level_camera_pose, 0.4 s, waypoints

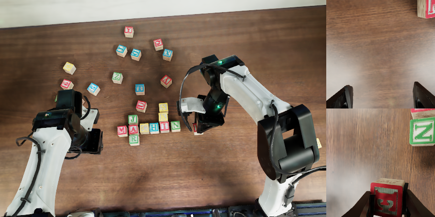R 83 821 234, -30 87 -39, -9 38 92, 31. L -247 796 166, 1 100 -1, 100 -1 -4, 60. Camera 902, -3 94 34, 100 4 0
R521705308470587461491538592031 L438699292501600499600499496060

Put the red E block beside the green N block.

R518704310464586463486534593000
